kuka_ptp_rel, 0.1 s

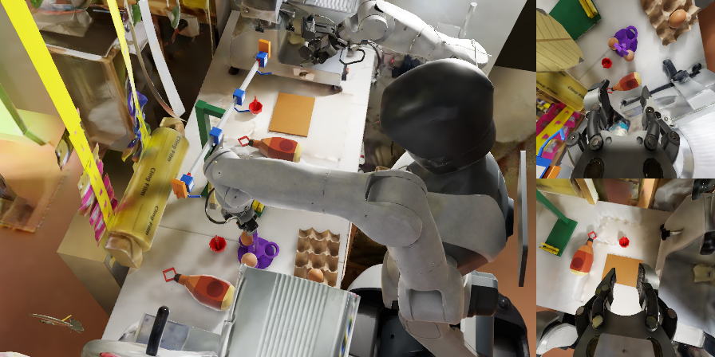R joints 33 11 -1 -110 4 -5 63, 432 -457 232, 74 19 -65, 25 -97 0, 37. L joints 105 95 -92 -77 62 -53 72, 438 164 276, -3 -14 -99, -82 57 -6, 51. Camera 239 700 1335, 14 -53 -84, -97 -26 1

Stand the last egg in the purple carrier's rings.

R: GRIP(38.1)
L: PTP_REL {A1 -0.71, A2 0.02, A3 -0.43, A4 -1.95, A5 -3.16, A6 0.73, A7 -2.88}
L: GRIP(52.3)
